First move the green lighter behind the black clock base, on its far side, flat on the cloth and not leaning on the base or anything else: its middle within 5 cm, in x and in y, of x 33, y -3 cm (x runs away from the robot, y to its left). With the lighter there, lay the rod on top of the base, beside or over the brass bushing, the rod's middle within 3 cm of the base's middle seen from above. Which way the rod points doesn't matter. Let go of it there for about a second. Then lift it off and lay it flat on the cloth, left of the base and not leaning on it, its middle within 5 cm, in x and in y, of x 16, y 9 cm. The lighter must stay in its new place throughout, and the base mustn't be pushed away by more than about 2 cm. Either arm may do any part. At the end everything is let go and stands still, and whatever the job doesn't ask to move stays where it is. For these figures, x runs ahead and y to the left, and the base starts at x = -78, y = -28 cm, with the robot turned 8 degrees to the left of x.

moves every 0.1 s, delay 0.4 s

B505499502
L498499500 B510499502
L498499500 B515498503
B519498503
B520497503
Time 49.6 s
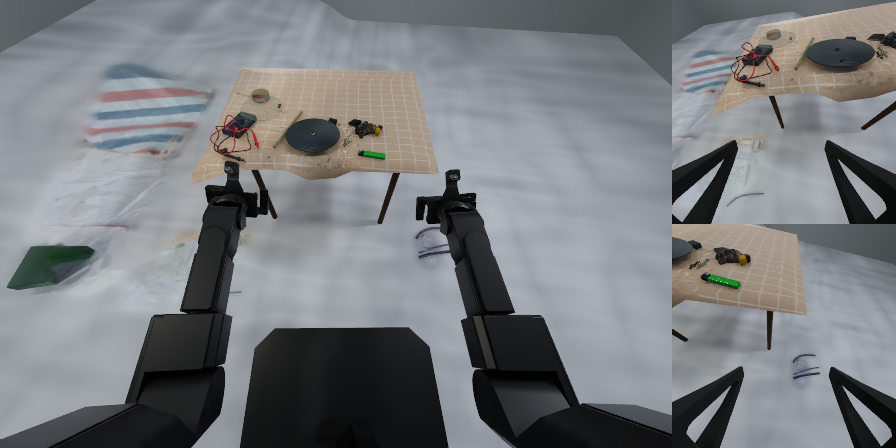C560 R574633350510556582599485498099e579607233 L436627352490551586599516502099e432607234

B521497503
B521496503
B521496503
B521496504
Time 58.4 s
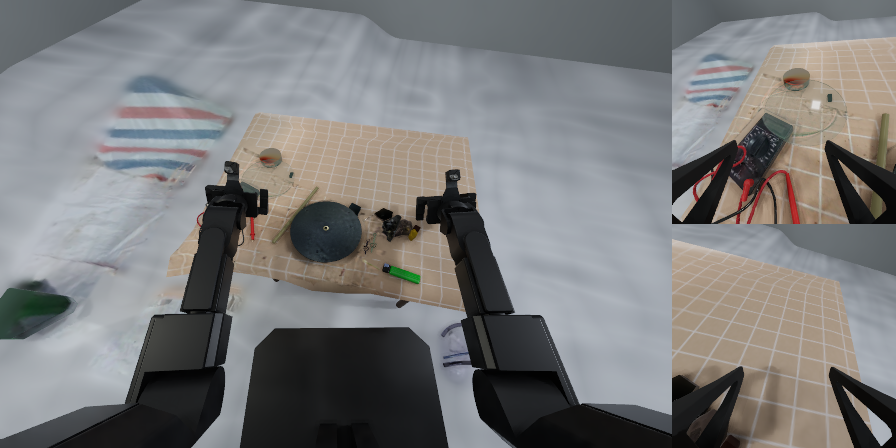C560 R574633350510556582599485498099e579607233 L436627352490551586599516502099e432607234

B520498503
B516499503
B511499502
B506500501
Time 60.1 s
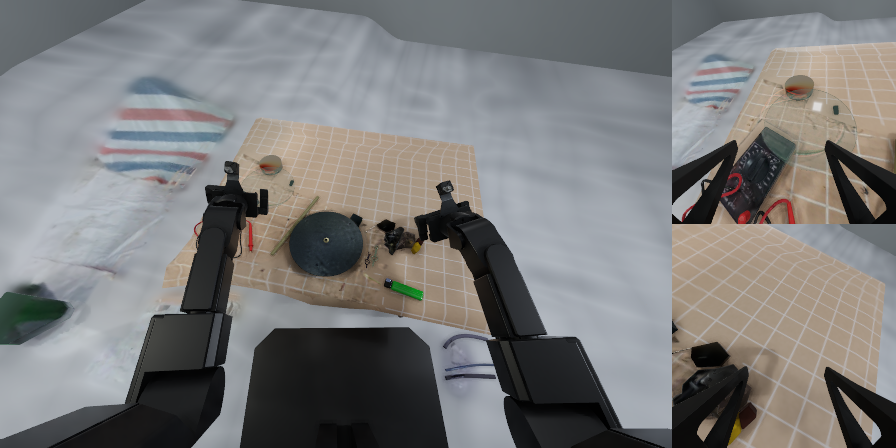C560 R566633334490571570594483530086e590604225 L436627352490551586599516502099e432607234

R474503449487474494489
R474504450488473494494
R476506453488475495491
R479506457489478496495
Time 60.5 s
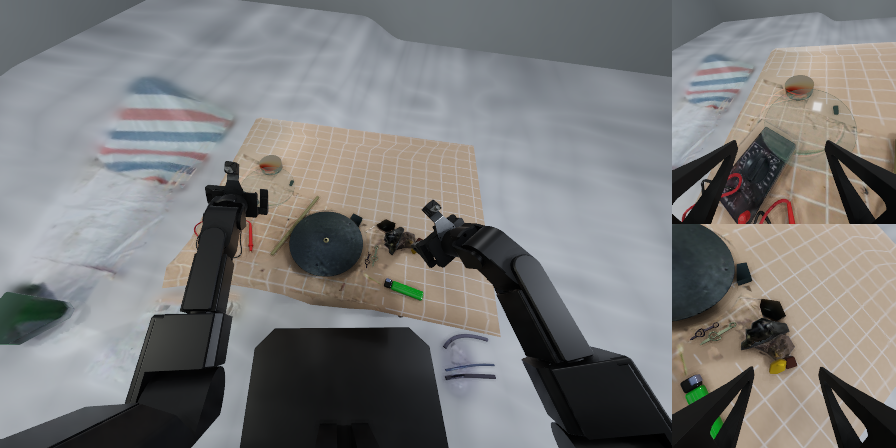C560 R557632317475582553578485560075e601599220 L436627352490551586599516502099e432607234

R484503471493484497495
R489500483496489498500
R495498494499495499500e509493511
R499498499e509494508
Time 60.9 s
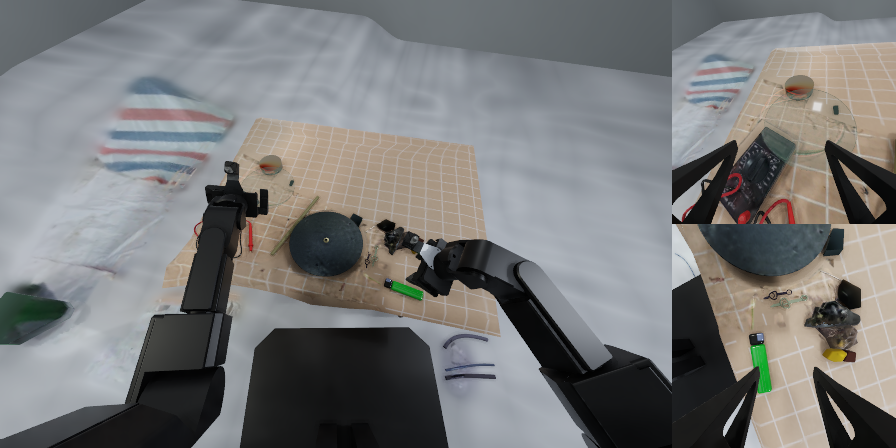C560 R546635294468592522548496588060e608594222 L436627352490551586599516502099e432607234

R502498499
hold
R498498500
R498499500
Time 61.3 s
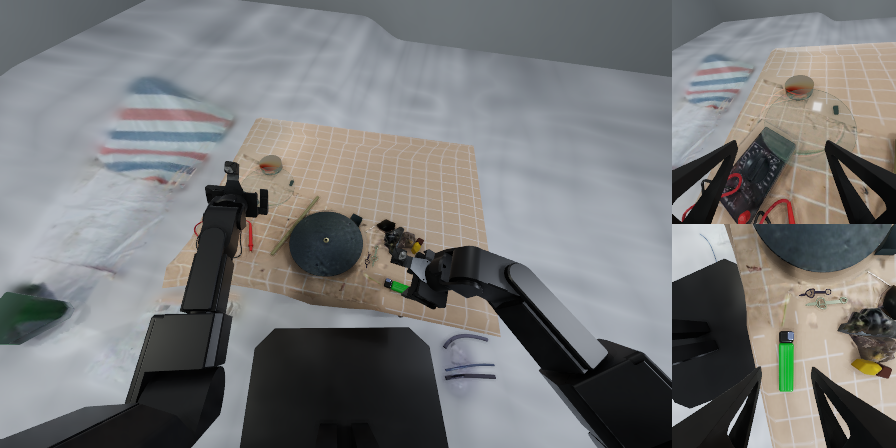C560 R543636288468594512537500593057e610593224 L436627352490551586599516502099e432607234

hold
hold
hold
hold
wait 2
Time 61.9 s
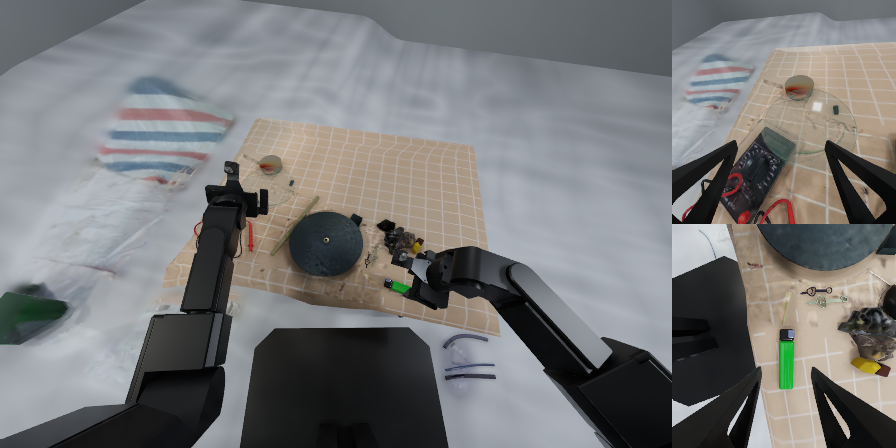C560 R543635287468594512536500593057e611592225 L436627352490551586599516502099e432607234

R500505500
R501510501
R502522500499502499494
R503533498498503499494
R501531495496502500500e497502498
R500525491496501500500e498502499
R502518495
R503515497
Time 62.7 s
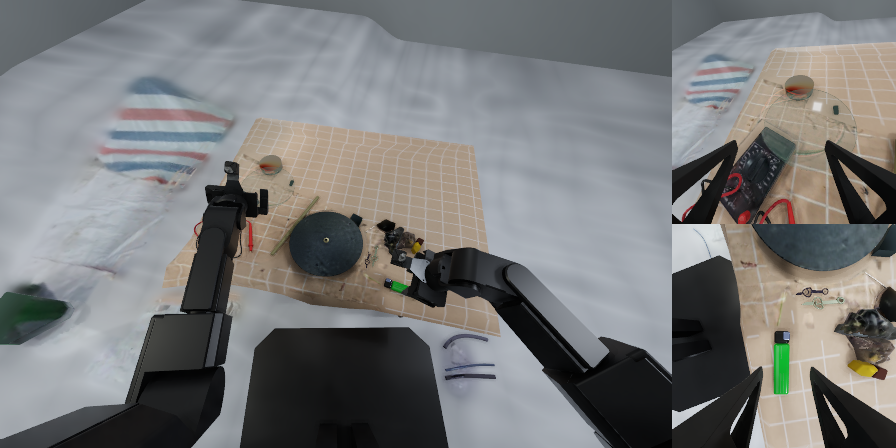C560 R543639290468594516537497593053e611592225 L436627352490551586599516502099e432607234

R503512496
R502508495
R501506496
R501505496
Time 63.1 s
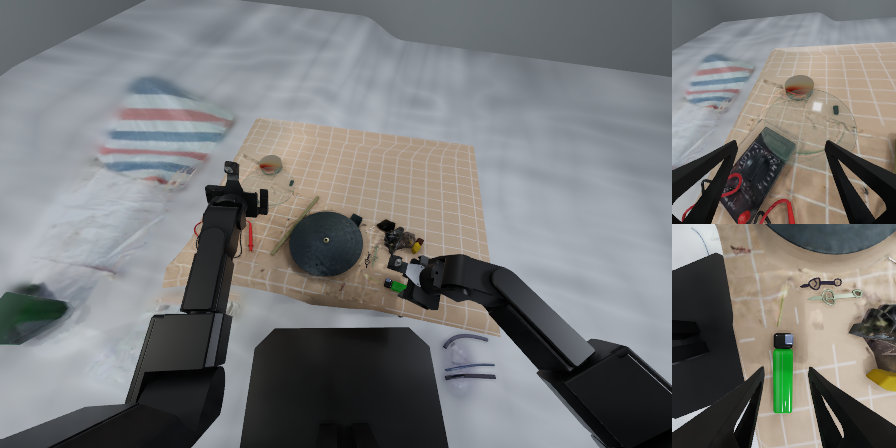C560 R542645289467593515537498593051e610593225 L436627352490551586599516502099e432607234

R500505496498500500460
R501505496498500500460
R501505496498501499473
R500504497499501500488
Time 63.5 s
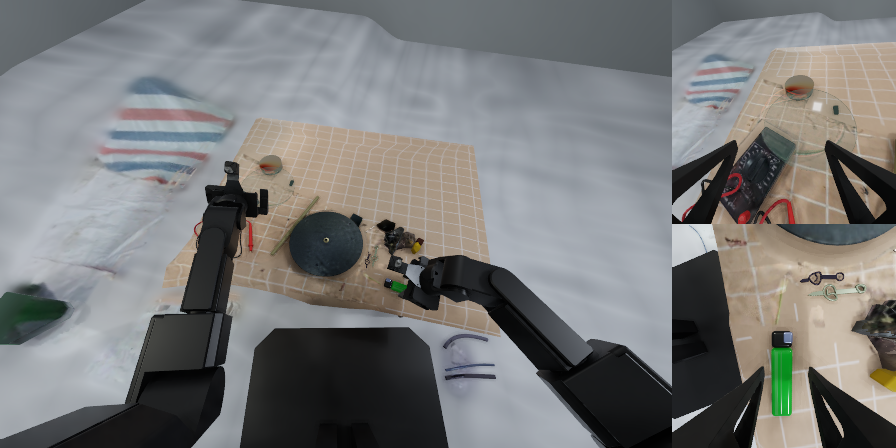C560 R543646289468594515537498593051e610593225 L436627352490551586599516502099e432607234

R499503497499500500488
R500503496499500500488
R499503497
R500503497
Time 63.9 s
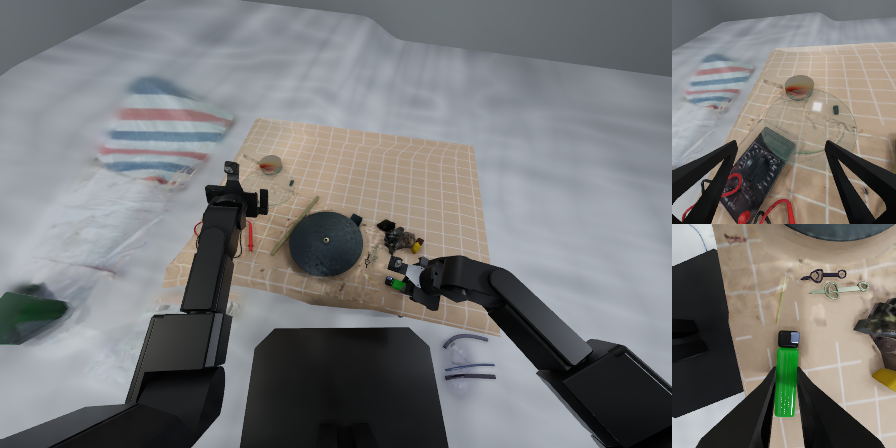C560 R543647289468594514537499593023e610593225 L436627352490551586599516502099e432607234

R500503497
R500503497
R500503497
R500503497
R500503497
R500503497
R500495497
R500487497
R497465502
R495446510
R485450537505504501490
R480463560506509500490e485506551
R468480569504511502490e473510561
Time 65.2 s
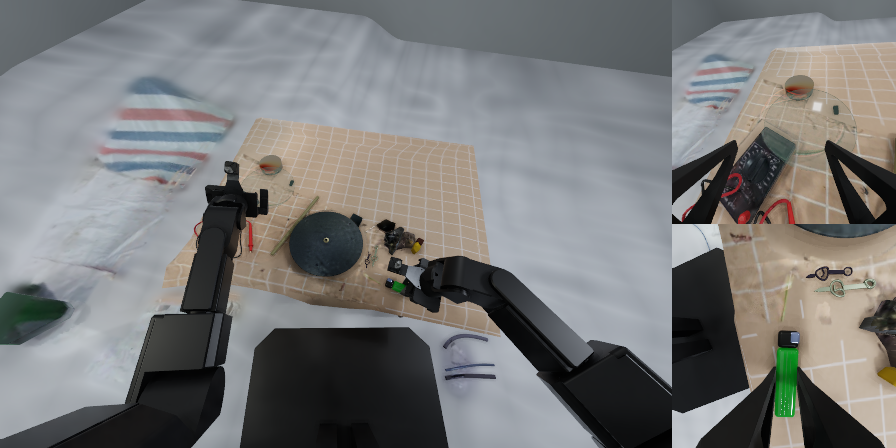C560 R543645286469595510538502593023e610593226 L436627352490551586599516502099e432607234

R465493565502509500490
R466501564500511500490
R465501564499511501490e462499558
R468499567500511500490e466491561 L505501499497502500500
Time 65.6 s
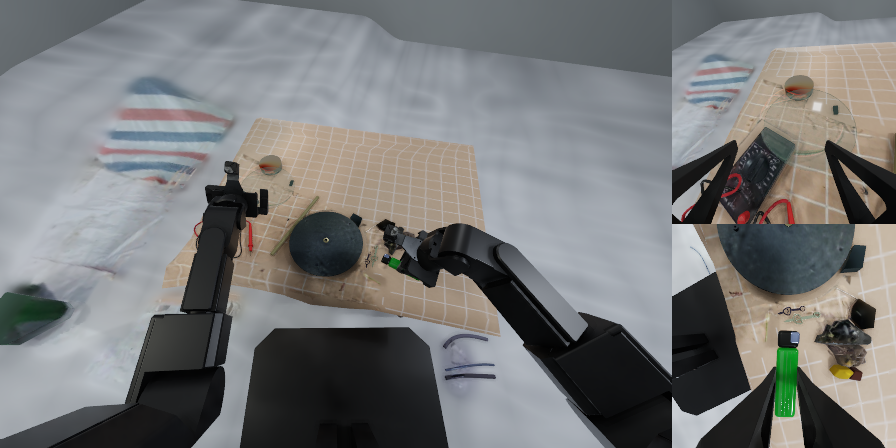C560 R537630300470594516546500589023e606595237 L436627352490551586599516502099e432607234

R471499568500510498490 L510502497495504500500
R470501567499511499490 L521501494490508500485
R464501564499510500490 L532500491486512501485
R469506562499511499490 L540497492484516501479
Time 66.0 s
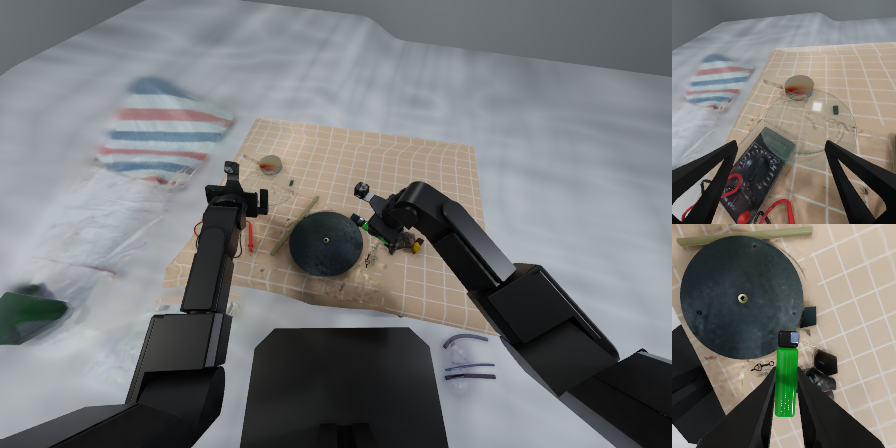C560 R523629325471594520559501581023e590597258 L436627352490552585599516502099e432607234

R474511560499512499490 L542496492482517500488
R484532540498508499490 L542498492481517501479
R493548521497503498490 L543500491482517501487
R504548504496501497490 L541503492483516501482
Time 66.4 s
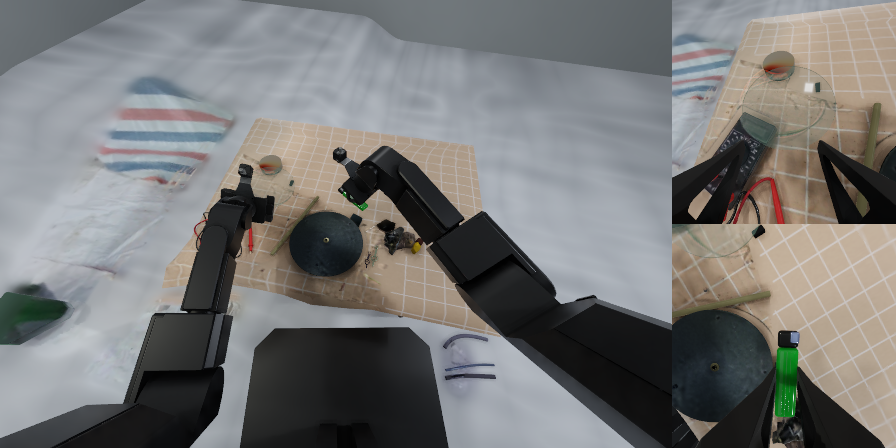C560 R511629347474594524569500573023e576592276 L443632348498565576598515490082e432607234

R509535499496502497490 L537507492482514500490
R505514503 L529507494487510499491
R500506504 L522505498492506500500
R500503503e499493507 L510505498496503500500
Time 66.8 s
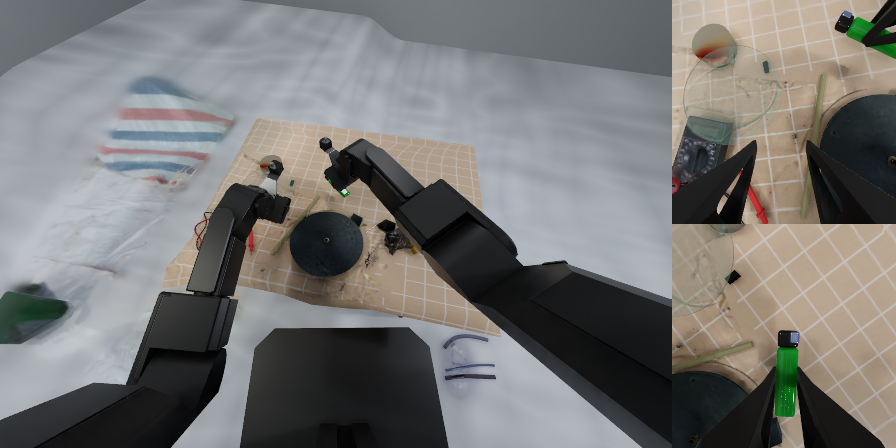C560 R501640365476593528576500565023e561584290 L461633342513586549592508461053e432605244

R501502501e501495505 L507502501e499498505
R504502501500499498525 L504501500
R505501502500500499525 L502500501
R505500502500500499519
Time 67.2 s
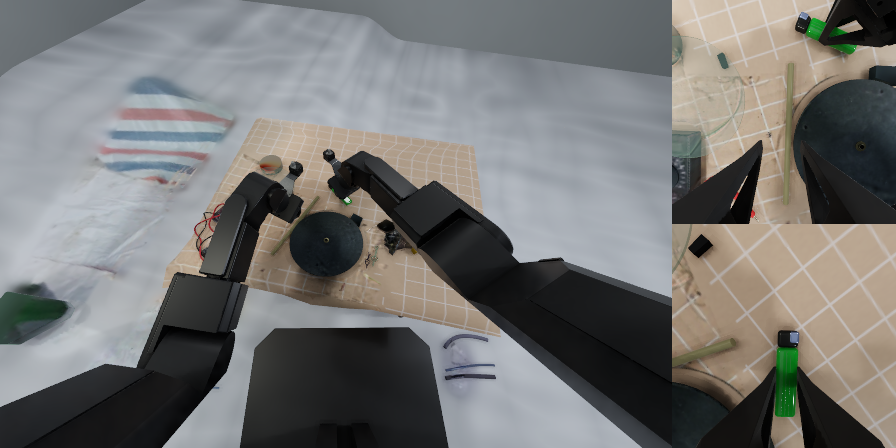C560 R503647365477594527577501564023e559583291 L470635339518593533586501450042e434604250

R503498502
R503499502
R503499502
R503499502
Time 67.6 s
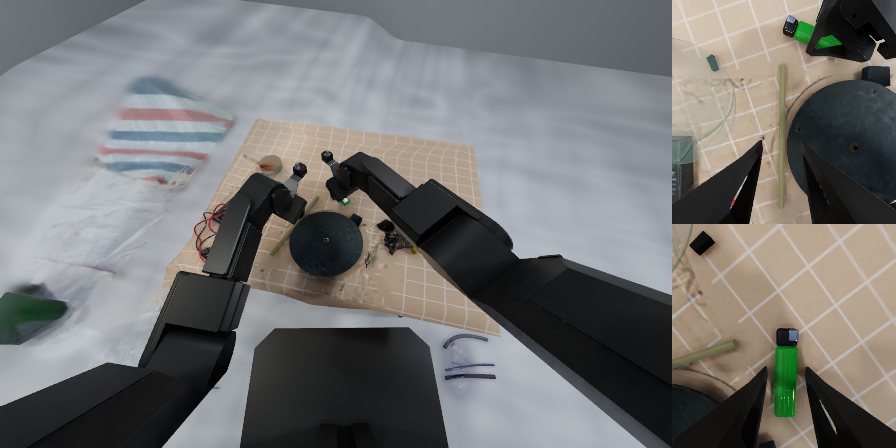C560 R502648364477594526576501565044e559582292 L472635339519593532586500448042e434604251

R503499502
R503499502
R502499502
hold
R498499500
R498499500
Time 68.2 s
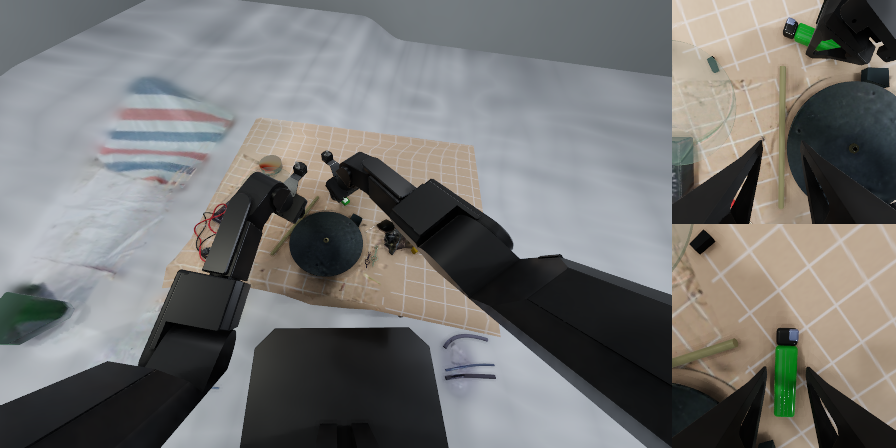C560 R502648364477594526576500565045e559582292 L472635339519593532586500448042e434604251

R498499500
hold
R498499500
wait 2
R499493500 L497502495
R499486500 L494503491
R500467500 L486505478500500500491
R505455499 L480507465500500500491
R523453494502501503500 L475509457500500500488e473501458
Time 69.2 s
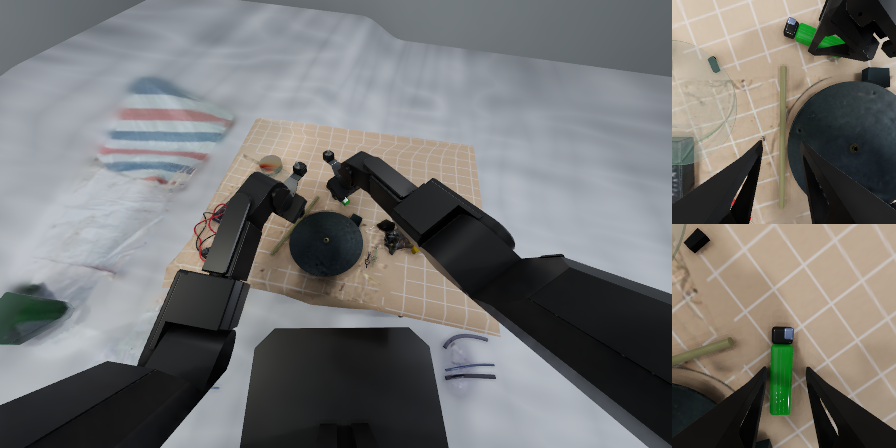C560 R503648365478594526576500565045e559582292 L472635339519593532586500448042e434604251

R539460487502501503500 L473507459501500500493e470497458
R557476481 L479511472502501502494
R562487478 L492518482
R562491476 L500518492
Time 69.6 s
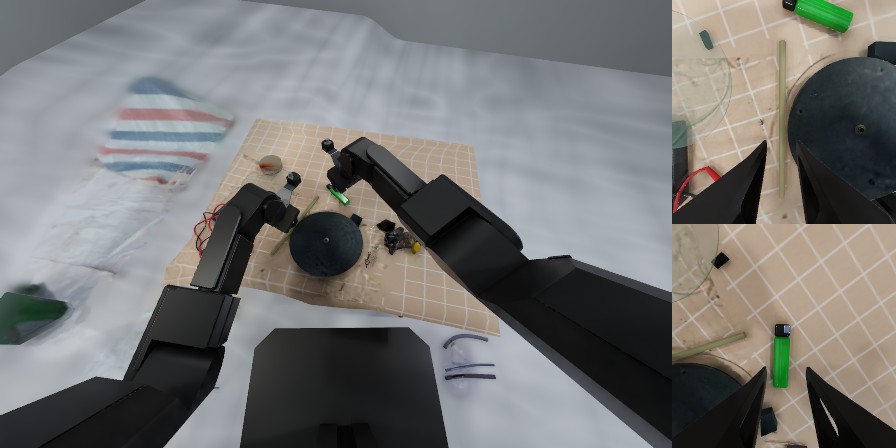C560 R504637364480595525575498566045e562582291 L469637333519593531585500448032e430604245

R561491476e555498470 L499519494
R557490479e552492474 L500517494
R554491481 L500515493
R534495484 L501511493
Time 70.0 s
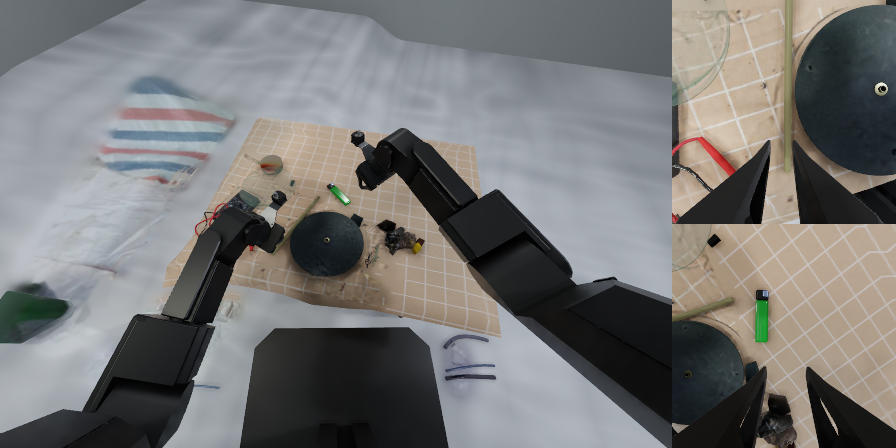C560 R522627358479594526576499565045e580586283 L460641322520592533585500448024e421603234

R520498488 L502510492
R507498494e511494496 L501510492
R503498497e508495500 L501510492e498500498
R504500498 L501510492
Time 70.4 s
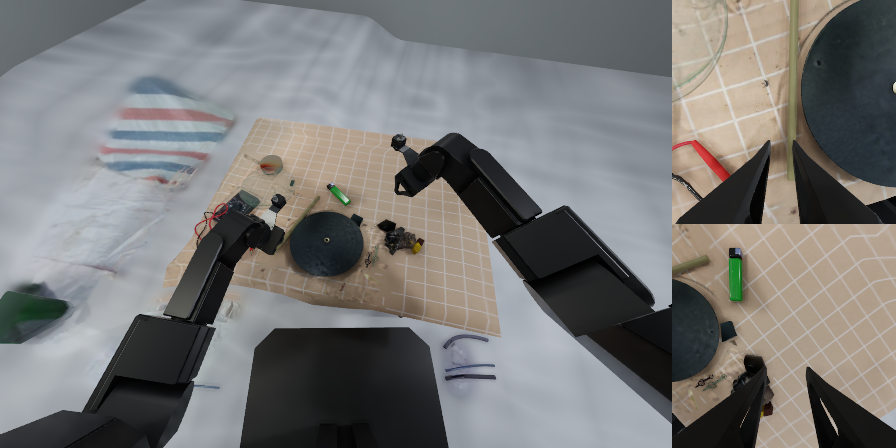C560 R548623350479594527577499564045e601583272 L459645323520592534586501448024e421603233

L503510491497501500500
R498499499 L503510491497501500476
R498499499 L502509492497500500476
R498500499 L499510492497499501489
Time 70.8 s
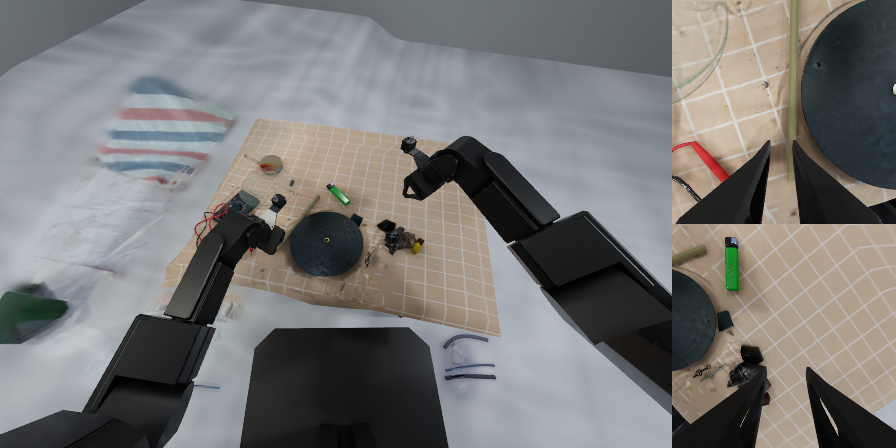C560 R551623348478594526577500564045e605582270 L460645323520592534586501449024e421603234

L498509493497499501500
L498509493497499501500
L498509493
L498509493
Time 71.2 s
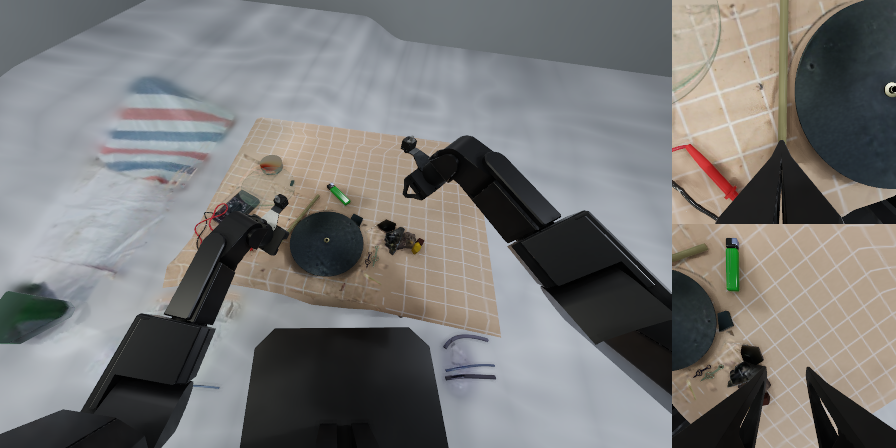C560 R551622348478594526577500564045e606582270 L461645323521592534585500447000e421603234

L498509493
L498509493
L498509493
L498509493
L498509493
L498509493
L498509493
L498505493
L498500493
L499498494498500501514
L501496495499500500512
L501496496500500500528
L503496498501500499518
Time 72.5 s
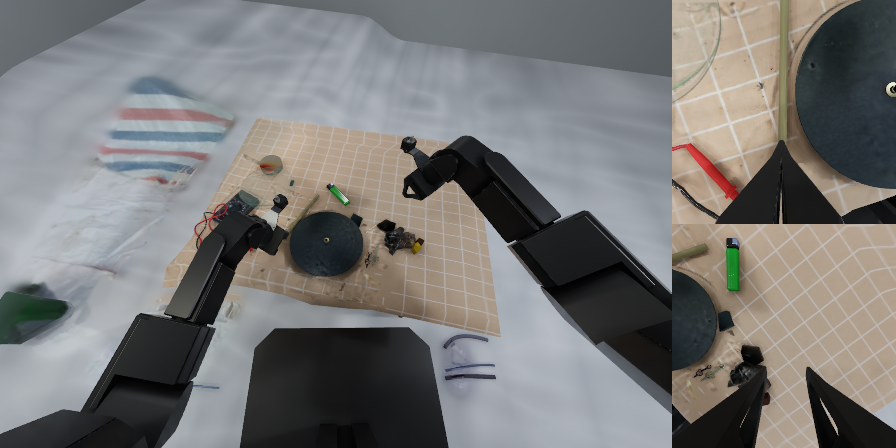C560 R551622348478594527577500564045e606582270 L461645323521592534585500448000e421603234

L503496499501501499511
L503496499
L503496499
L502496499
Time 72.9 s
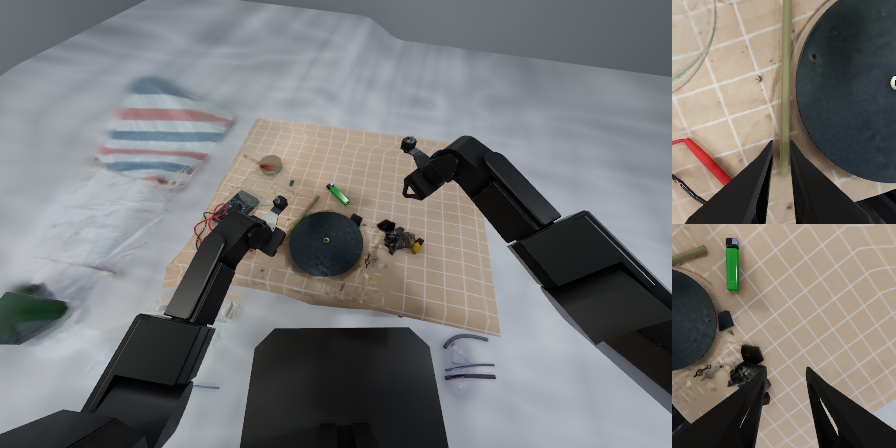C560 R551622348478594527577500564045e606582270 L460645321519593531585500448023e421603234

L502496499
L502498499
hold
hold
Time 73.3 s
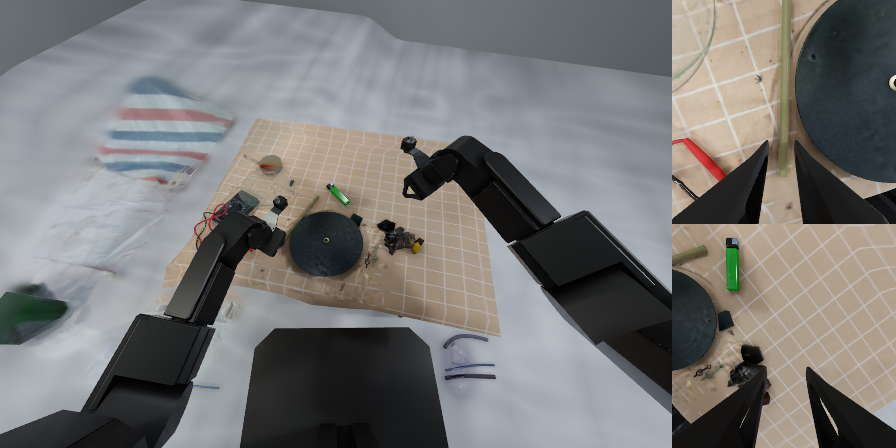C560 R551622348478594527577500564045e606582270 L460645321519593531585500448028e421603234

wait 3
L500503500
L500507500
L500510499
L499513499
L498513498
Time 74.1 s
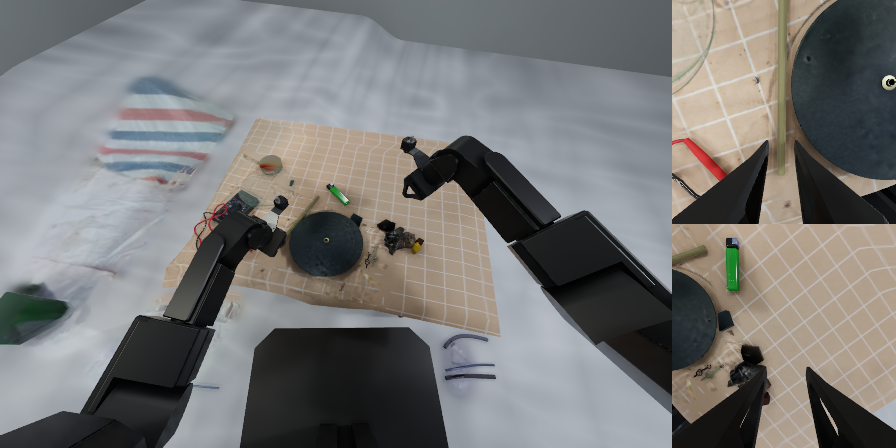C560 R551622348478594527577500564045e606582270 L461644321520593531585500447028e421603233

L497510498
L497507498499499501471
L498506498499499501472
L498506498499499502485
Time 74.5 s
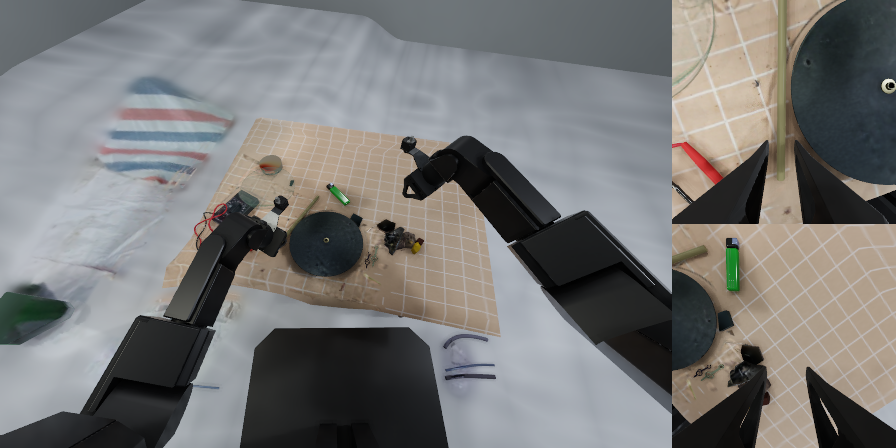C560 R551622348478594527577500564045e606582270 L461645322521592533585499447028e421603233

L498506498499500501492
L497506498498499501492
L497505498498499501492
L498505498
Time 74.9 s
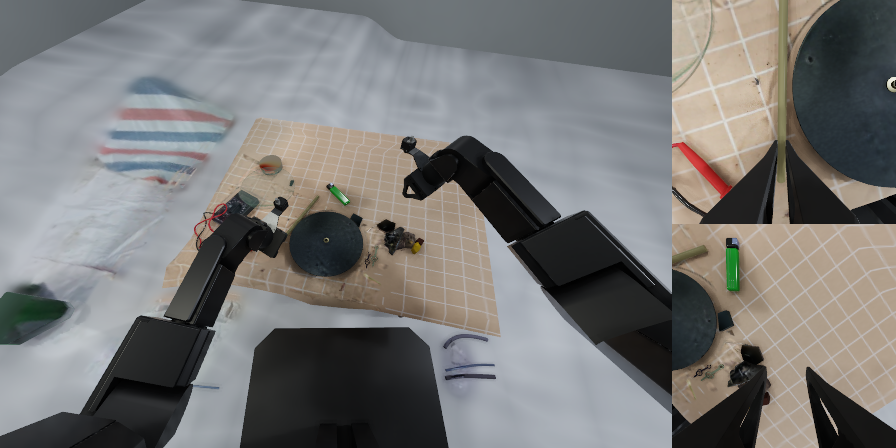C560 R551622348478594527577500564045e606582270 L461646322521592533585499447008e421603233

L498505498
L498505498
L498505498
L498505498
L498505498
L498505498
L498505498
L498505498499500500514
L498505498499500500512
L498505498498499500511
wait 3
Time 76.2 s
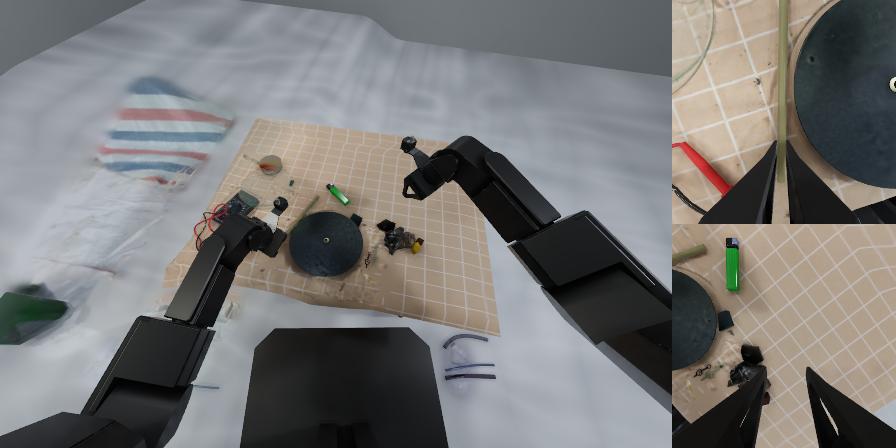C560 R551622348478594527577500564045e606582270 L460647321520592533585500448014e421603233

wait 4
L500499500500500500481
L500499500500500500481
L502499500501501500492
L502499500501501500492
L502499500500501500492
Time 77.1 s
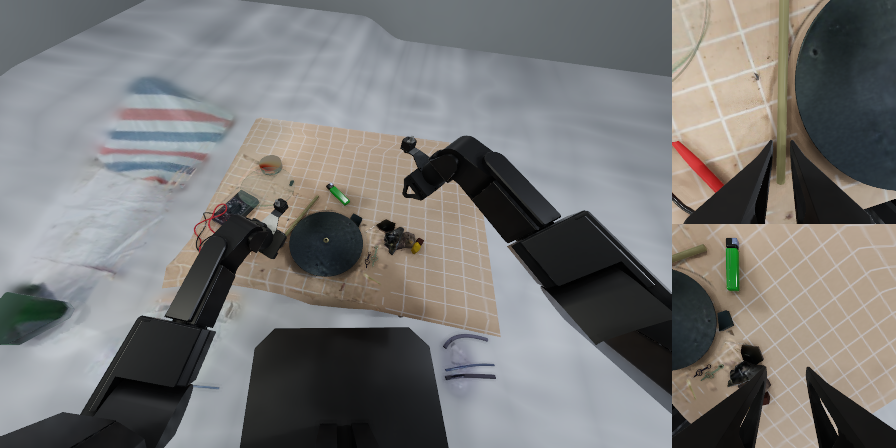C560 R551622348478594527577500564045e606582270 L460648321520593532585500448019e421603233

L502499500
L502499500
hold
L502499501
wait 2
L501494501
L501489501
L501474501
L502460503
L516458499504496499492
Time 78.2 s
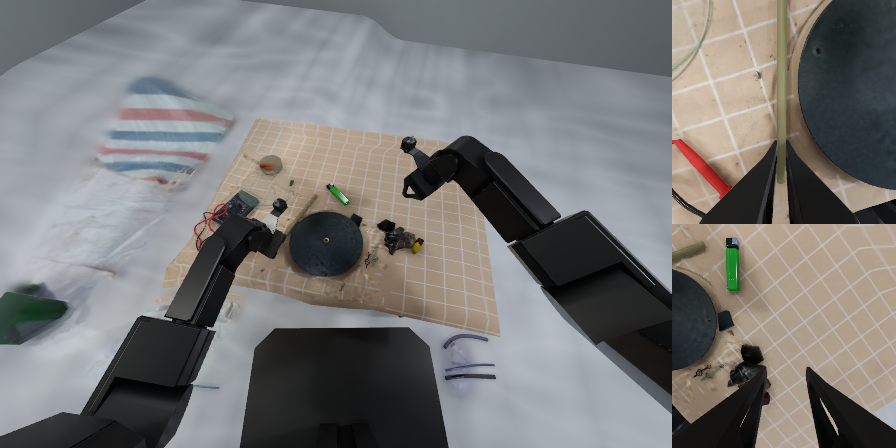C560 R551622348478594527577500564045e606582270 L460648321519593531586500448008e421603233

L530465492504493499492
L550477480503492498492e533513488
L561487471501492498492e541514484
L558492470500494499492
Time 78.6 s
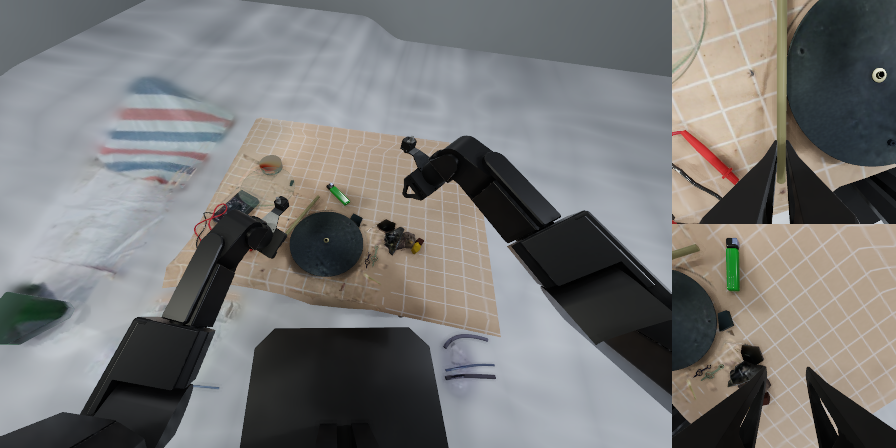C560 R551622348478594527577500564045e606582270 L461641318518595527585499448008e422604232

L553491475500493497492
L537501483500494498492
L523512490501496498492
L508515496
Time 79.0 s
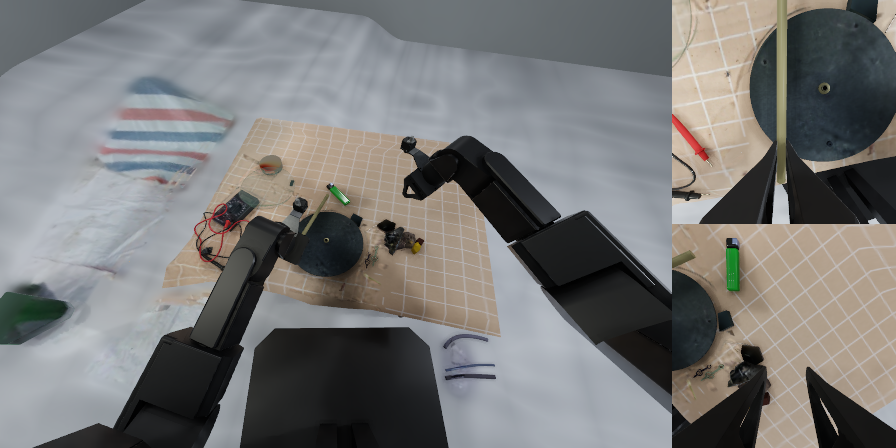C560 R551622348478594527577500564045e606582270 L477636310511595530591502459008e433607228

L500516497
L497510501
L496508502e494499503
L496505501e494499503
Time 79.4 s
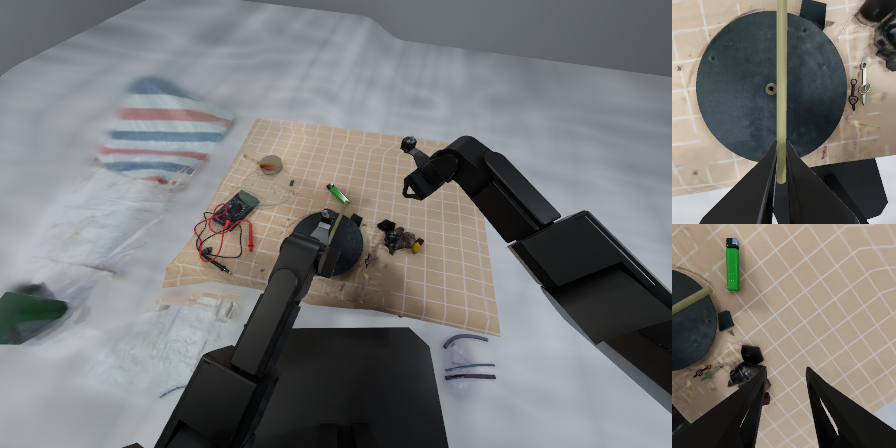C560 R551622348478594527577500564045e606582270 L491637304512594531593500464008e445610223

L496502502
L495500504
L496500504
L496499503500498500528
